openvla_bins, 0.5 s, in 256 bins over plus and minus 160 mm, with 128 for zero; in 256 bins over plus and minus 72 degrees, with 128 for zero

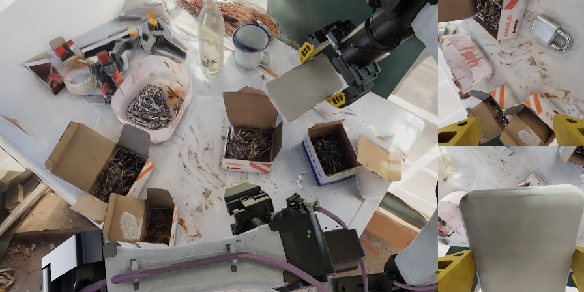R 175 -118 669, -44 33 84, 53 85 -5, 75. L 35 110 657, -27 -25 93, 23 92 31, 55. Camera 807, 0 -43 -90

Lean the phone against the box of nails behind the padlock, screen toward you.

105 165 136 109 125 134 92 122 121 99 139 112 179 139
